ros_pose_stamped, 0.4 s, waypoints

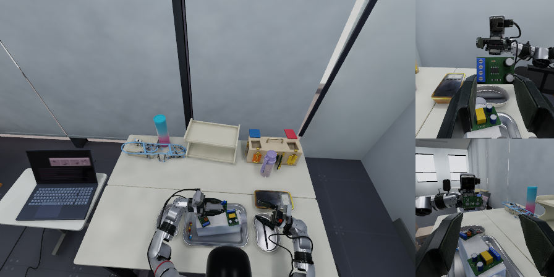R 298 -138 242, 30 91 28, 95 -30 -6, 61. L 308 17 228, -4 -99 11, -100 4 4, 39. Camera -75 47 1052, 68 3 -73, 5 -100 0
right_pose: {position: {x: 0.2982, y: -0.1377, z: 0.2422}, orientation: {x: -0.499, y: -0.336, z: -0.633, w: 0.487}}
right_gripper: {position: 0.0609}
left_pose: {position: {x: 0.3078, y: 0.0166, z: 0.2284}, orientation: {x: 0.471, y: -0.472, z: 0.505, w: 0.548}}
left_gripper: {position: 0.0388}

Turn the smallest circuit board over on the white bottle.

right_pose: {position: {x: 0.3041, y: -0.0474, z: 0.2742}, orientation: {x: -0.350, y: -0.323, z: -0.636, w: 0.607}}
right_gripper: {position: 0.0612}
left_pose: {position: {x: 0.3060, y: 0.0126, z: 0.2784}, orientation: {x: 0.320, y: -0.333, z: 0.611, w: 0.643}}
left_gripper: {position: 0.0272}
